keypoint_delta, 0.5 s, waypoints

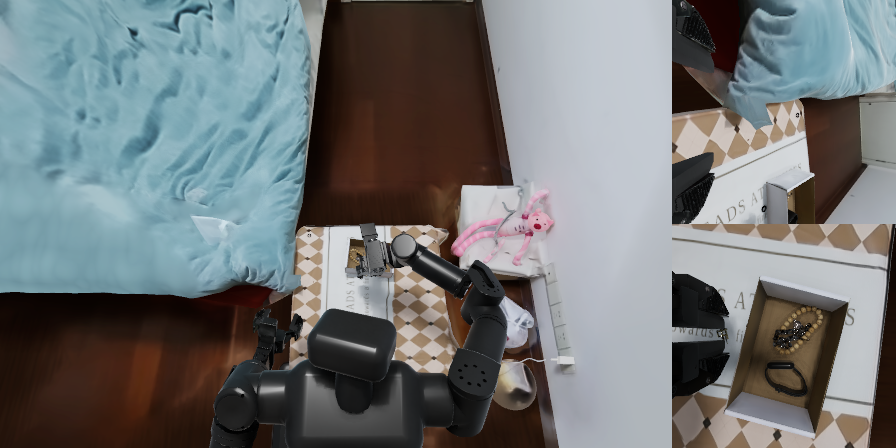R 101 1338 404, -4 100 8, 99 3 13, 13. L -192 1298 265, 14 58 80, 98 0 -17, 82. Camera 1445, -1 91 41, 100 1 0

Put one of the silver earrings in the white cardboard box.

R497529546501497516493499507 L500500500504500499496500501
